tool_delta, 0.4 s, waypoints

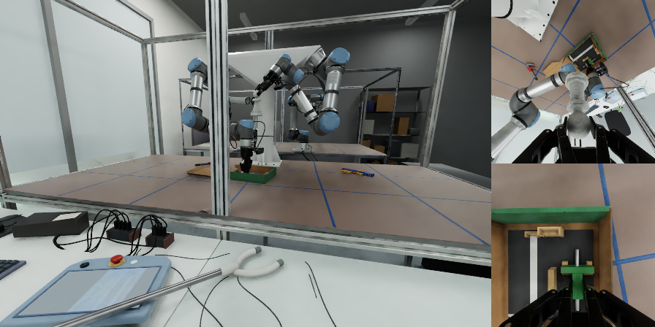R 4 316 1218, -1 100 -1, -41 -1 -91, 20. L 70 -167 1379, -61 74 -28, 42 0 -91, 49. Camera 341, 0 20 98, 100 0 0

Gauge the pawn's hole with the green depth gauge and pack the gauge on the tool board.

R498500501500500500483 L500500500500500500460
